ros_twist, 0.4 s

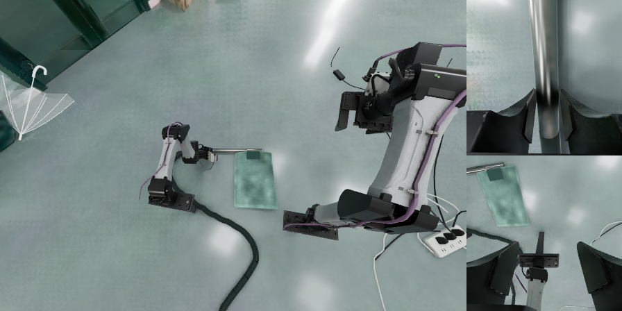R 276 -353 630, 44 2 -90, 0 -100 -2, 87. L 424 295 27, 60 -47 -64, -75 -5 -66, 35. Camera -91 -81 1105, 42 17 -89, 18 -98 -10

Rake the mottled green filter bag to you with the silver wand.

right_twist: {linear: {x: 0.000, y: 0.000, z: 0.000}, angular: {x: 0.00, y: 0.00, z: 0.00}}
right_gripper: {position: 0.087}
left_twist: {linear: {x: 0.046, y: 0.007, z: 0.000}, angular: {x: -0.09, y: 0.52, z: 0.22}}
left_gripper: {position: 0.000}
